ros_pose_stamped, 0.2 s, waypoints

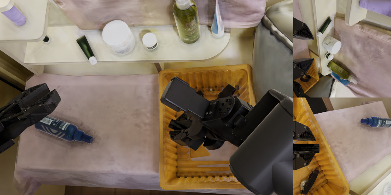R 322 -100 69, 11 56 -82, 92 -37 -12, 23. L 358 151 203, 70 -62 -35, -46 -77 44, 41. Camera 144 -202 866, 29 21 -93, 6 -98 -20
right_pose: {position: {x: 0.3220, y: -0.1002, z: 0.0685}, orientation: {x: -0.800, y: -0.520, z: -0.210, w: 0.213}}
right_gripper: {position: 0.0225}
left_pose: {position: {x: 0.3578, y: 0.1506, z: 0.2026}, orientation: {x: 0.817, y: -0.099, z: 0.467, w: 0.324}}
left_gripper: {position: 0.0406}

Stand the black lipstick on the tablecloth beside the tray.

right_pose: {position: {x: 0.3414, y: -0.0967, z: 0.0955}, orientation: {x: -0.789, y: -0.506, z: -0.240, w: 0.253}}
right_gripper: {position: 0.0056}
left_pose: {position: {x: 0.3524, y: 0.1375, z: 0.1964}, orientation: {x: 0.801, y: -0.097, z: 0.467, w: 0.361}}
left_gripper: {position: 0.0403}
